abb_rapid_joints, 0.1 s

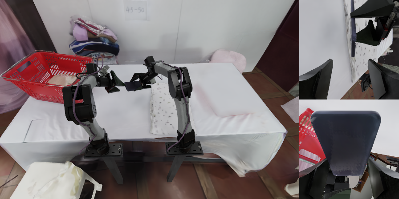R joints 22 120 99 -44 -34 85, 400 68 142, 12 65 -75, -79 -40 -47, 68. L joints 10 84 58 -24 51 -18, 344 150 180, 54 -69 -48, -13 -63 76, 65. Camera -338 -4 799, 68 -4 -74, -3 -100 2
T_ROB_R: MoveAbsJ [22.1,119.9,99.1,-43.6,-33.8,85.3], vmax, fine, tool0;
T_ROB_R: g_MoveTo 68.4;
T_ROB_L: MoveAbsJ [9.8,83.5,58.4,-24.0,51.1,-18.3], vmax, fine, tool0;
T_ROB_L: g_MoveTo 64.5;

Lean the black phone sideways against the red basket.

T_ROB_R: MoveAbsJ [22.2,120.1,99.2,-43.7,-33.5,85.4], vmax, fine, tool0;
T_ROB_R: g_MoveTo 27.3;
T_ROB_L: MoveAbsJ [7.4,84.2,58.0,-20.6,49.2,-20.8], vmax, fine, tool0;
T_ROB_L: g_MoveTo 64.0;
